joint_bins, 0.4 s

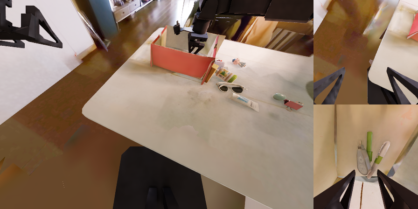R joints -98 22 113 -56 -95 49 70, 669 -147 56, -1 4 -100, 99 -16 -2, 53. L joints 85 -74 -65 132 78 56 -89, 477 333 195, 51 0 -86, 1 -100 0, 99. Torso joints 160. Base. Camera 217 26 328, 50 -1 -87, 0 -100 1

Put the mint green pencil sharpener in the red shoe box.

114 163 110 107 110 127 110 137 128 128 128 128 128 128 128 252 128 128 128 128
